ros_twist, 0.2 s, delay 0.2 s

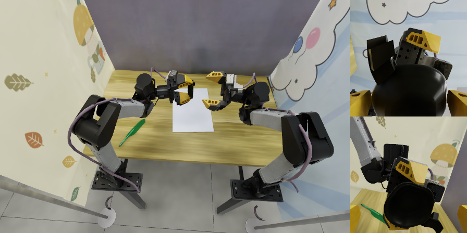R 299 -58 304, 6 99 16, 95 -11 29, 94. L 317 9 277, 11 -99 10, 1 10 99, 73. Camera -192 41 831, 56 3 -83, 6 -100 1

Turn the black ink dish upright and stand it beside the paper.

right_twist: {linear: {x: 0.000, y: -0.001, z: -0.003}, angular: {x: 0.01, y: 0.00, z: -0.01}}
right_gripper: {position: 0.094}
left_twist: {linear: {x: 0.001, y: 0.000, z: -0.003}, angular: {x: -0.02, y: -0.03, z: 0.00}}
left_gripper: {position: 0.069}
